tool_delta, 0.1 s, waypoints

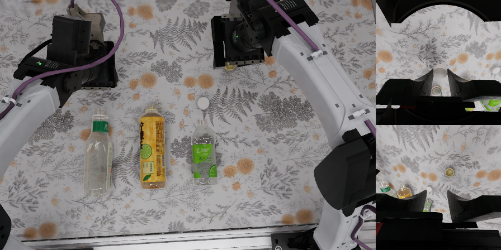R 96 674 277, -26 93 26, 96 22 16, 57. L -192 720 257, 14 87 47, 99 -13 -5, 40. Camera 777, 1 98 19, 100 -1 0

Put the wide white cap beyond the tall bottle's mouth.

R520532544480512488499 L460479514514483506460
